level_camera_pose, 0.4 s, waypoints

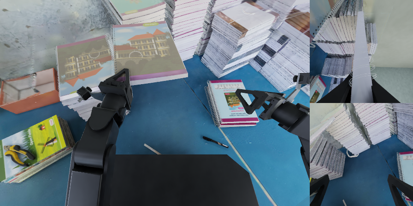R 296 360 240, -43 36 83, 86 44 26, 99. L -85 315 277, 20 3 98, 0 -100 3, 20. Base. Camera 784, 0 87 49, 100 0 0
R574590310457536583586544526099 L479579319520503598500400503020 B500500500

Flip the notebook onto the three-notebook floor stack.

R561577312450523583572564526100 L489580322519504598501400503000
